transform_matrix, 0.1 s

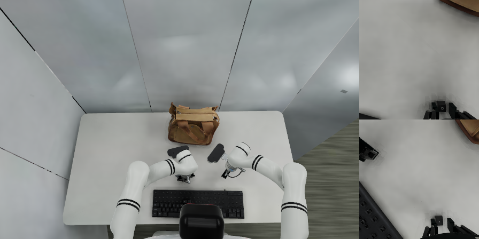R 356 -164 32, 0 0 -100, 82 -57 0, 25. L 326 42 21, 0 0 -100, 26 -97 0, 25. Camera 67 53 1246, 43 2 -90, 2 -100 -1
right matrix: 0.574 0.819 0.003 0.356 0.819 -0.574 0.000 -0.164 0.001 0.002 -1.000 0.032; gripper: 0.025
left matrix: 0.966 0.259 -0.002 0.326 0.259 -0.966 0.002 0.042 -0.001 -0.003 -1.000 0.021; gripper: 0.025

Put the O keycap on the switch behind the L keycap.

right matrix: 0.573 0.820 0.003 0.356 0.820 -0.573 -0.001 -0.164 0.001 0.003 -1.000 0.032; gripper: 0.026
left matrix: 0.966 0.259 -0.002 0.326 0.259 -0.966 0.003 0.044 -0.001 -0.003 -1.000 0.019; gripper: 0.003
